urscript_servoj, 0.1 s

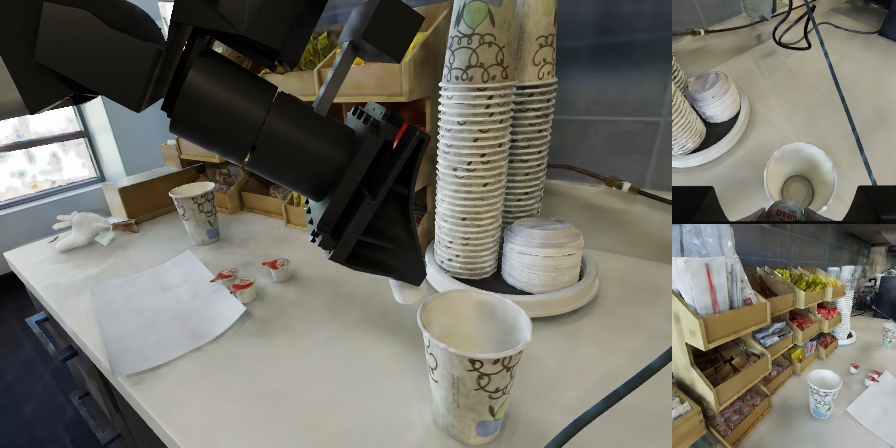R joints -39 119 124 -40 1 2, 435 -354 165, 63 -53 -57, -66 -76 -2, 32. Camera 206 -502 320, 67 63 -39, 66 -75 -10
servoj([-0.6797, 2.0725, 2.1592, -0.6945, 0.0179, 0.0359])
rq_move(145)

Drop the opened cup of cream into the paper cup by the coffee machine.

servoj([-0.6909, 2.0860, 2.2156, -0.6945, 0.0157, 0.0159])
rq_move(151)
